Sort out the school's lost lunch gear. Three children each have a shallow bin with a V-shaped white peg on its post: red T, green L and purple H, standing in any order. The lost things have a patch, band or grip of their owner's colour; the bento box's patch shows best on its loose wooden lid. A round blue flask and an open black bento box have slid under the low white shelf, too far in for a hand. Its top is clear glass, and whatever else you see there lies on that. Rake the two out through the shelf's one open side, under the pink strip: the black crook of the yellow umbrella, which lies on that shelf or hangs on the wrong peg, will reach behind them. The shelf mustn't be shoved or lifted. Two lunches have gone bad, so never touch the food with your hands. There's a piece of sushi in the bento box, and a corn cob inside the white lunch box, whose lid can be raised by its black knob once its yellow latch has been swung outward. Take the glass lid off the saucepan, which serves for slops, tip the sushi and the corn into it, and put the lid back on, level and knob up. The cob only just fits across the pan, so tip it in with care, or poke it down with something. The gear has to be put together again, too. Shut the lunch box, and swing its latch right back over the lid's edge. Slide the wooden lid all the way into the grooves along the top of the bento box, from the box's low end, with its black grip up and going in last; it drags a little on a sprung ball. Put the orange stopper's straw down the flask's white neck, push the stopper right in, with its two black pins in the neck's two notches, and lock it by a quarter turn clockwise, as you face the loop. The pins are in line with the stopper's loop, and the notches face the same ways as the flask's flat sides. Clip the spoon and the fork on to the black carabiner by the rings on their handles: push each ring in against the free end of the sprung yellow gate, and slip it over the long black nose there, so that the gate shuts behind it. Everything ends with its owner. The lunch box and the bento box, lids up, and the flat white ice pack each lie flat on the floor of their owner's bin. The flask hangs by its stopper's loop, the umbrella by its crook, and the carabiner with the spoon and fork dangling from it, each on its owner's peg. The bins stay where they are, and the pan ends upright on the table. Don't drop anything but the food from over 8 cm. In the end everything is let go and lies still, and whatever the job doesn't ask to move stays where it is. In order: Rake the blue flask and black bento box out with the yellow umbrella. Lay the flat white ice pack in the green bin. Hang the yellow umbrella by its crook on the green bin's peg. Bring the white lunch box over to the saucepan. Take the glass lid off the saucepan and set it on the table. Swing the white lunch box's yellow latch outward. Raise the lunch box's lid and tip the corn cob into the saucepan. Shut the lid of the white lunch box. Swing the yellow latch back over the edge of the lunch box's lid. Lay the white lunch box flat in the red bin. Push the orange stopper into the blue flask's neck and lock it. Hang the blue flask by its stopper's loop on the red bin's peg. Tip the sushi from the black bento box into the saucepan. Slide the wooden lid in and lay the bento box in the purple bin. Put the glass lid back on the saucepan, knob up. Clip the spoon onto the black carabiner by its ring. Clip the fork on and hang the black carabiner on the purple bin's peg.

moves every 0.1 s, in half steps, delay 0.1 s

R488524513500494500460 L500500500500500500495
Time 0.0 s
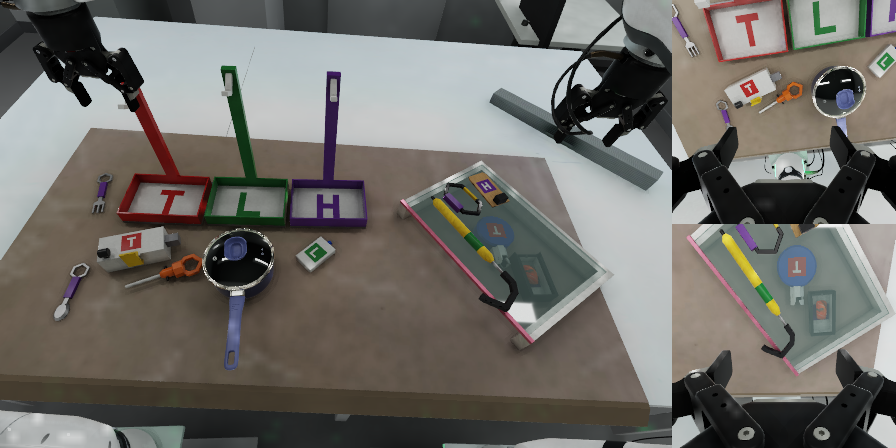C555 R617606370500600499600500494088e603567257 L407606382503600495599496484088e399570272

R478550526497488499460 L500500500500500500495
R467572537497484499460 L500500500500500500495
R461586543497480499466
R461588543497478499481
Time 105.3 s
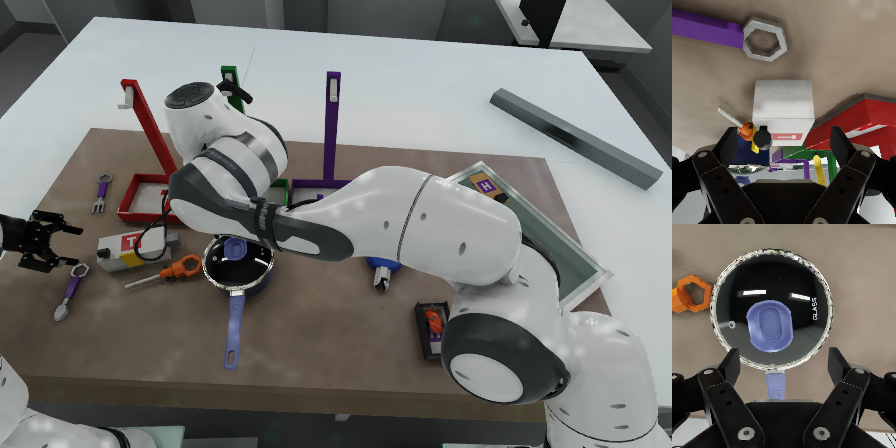C555 R455665353501600500600499506076e555598288 L356694363568571519473500596088e389578291

R477570513 L528528506
R478552511 L529530508
R481552507 L531534513
R484548504 L529536519
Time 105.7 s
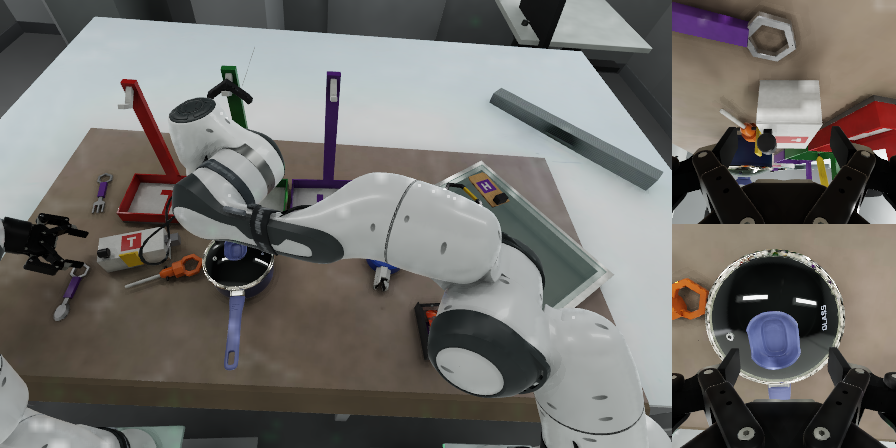C555 R453672355501600498600499505076e553601290 L359696362569570517474502597088e389578292

R484546504 L527536519
R487542505 L523530519
R487538505 L519528516506500504500
R488536507 L517524515506500504500
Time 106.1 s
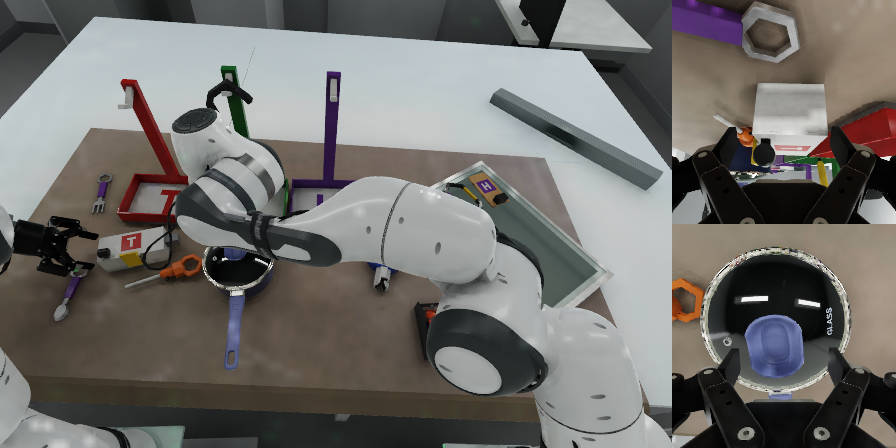C555 R453677354501600498600499505076e553601290 L363700363569570517473503596088e390579293

R488534507 L515522516506500504500
R488534507 L517522515508500503500
R486530508 L512520514508502503500
R486530508 L512520513508502503500
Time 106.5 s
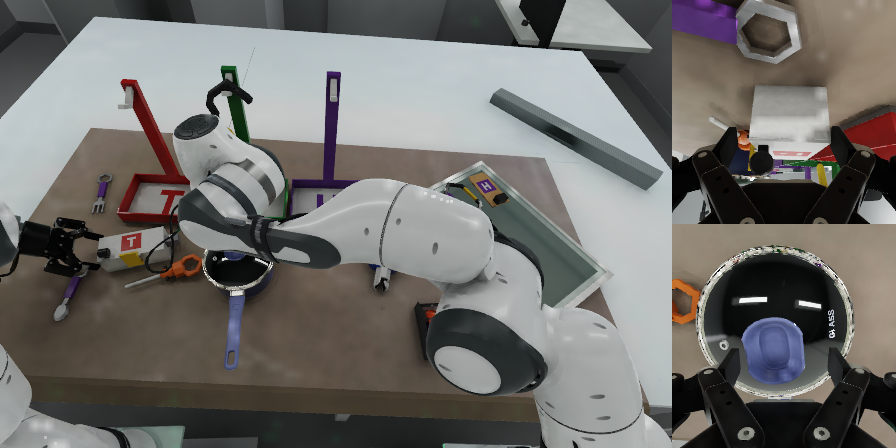C555 R453679354501600498600499505076e553602291 L365702363569570517473503596088e391579294

R486530508 L510518513506502504500
R486526508 L508516514506502504500
R488524507 L505514513506502504500
R488520507 L505512513508502503500
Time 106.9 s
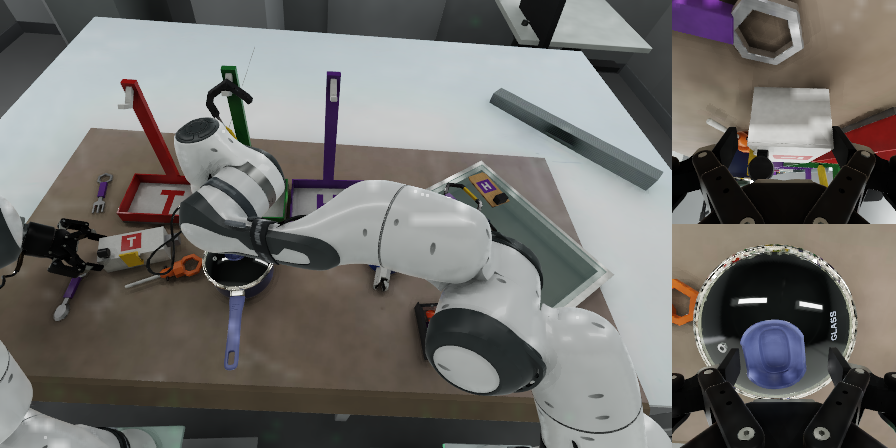C555 R453681354501600498600499505076e553602291 L366703364569570517473504596088e391579295

R488518507 L503510512508502503500
R488518507 L503510512509502505500
R488516507 L503508512509502505500
R488516507 L504508509506500504500
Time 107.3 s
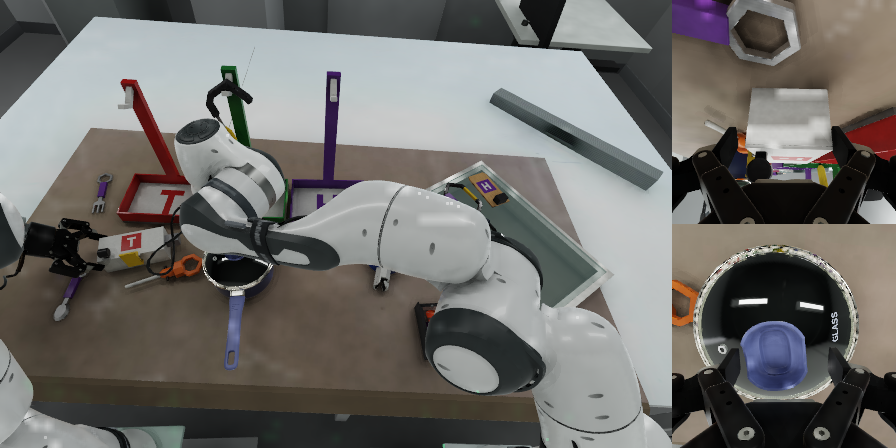C555 R453681354501600499600499505076e553602291 L366704364569570517473502596088e392580295

R491512504 L502506506
R493506503
R494500500
R496494501
